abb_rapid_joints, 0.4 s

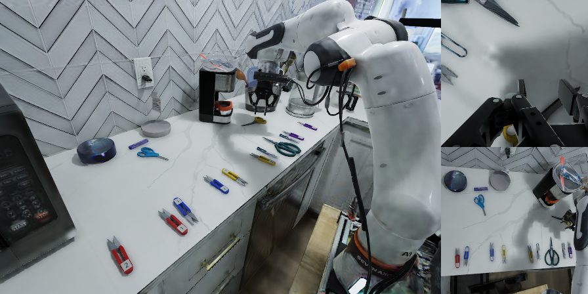R joints -16 32 -29 -79 22 94 15, 534 -364 88, -11 23 -97, 89 46 1, 42. Camera 152 512 478, 48 -70 -53, -81 -59 5
MoveAbsJ [-16.0,32.0,-28.9,-79.1,21.9,94.5,14.7], vmax, fine, tool0;
g_MoveTo 41.9;

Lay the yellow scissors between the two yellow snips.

MoveAbsJ [-21.7,41.1,-28.8,-64.2,31.0,87.2,36.1], vmax, fine, tool0;
g_MoveTo 42.0;
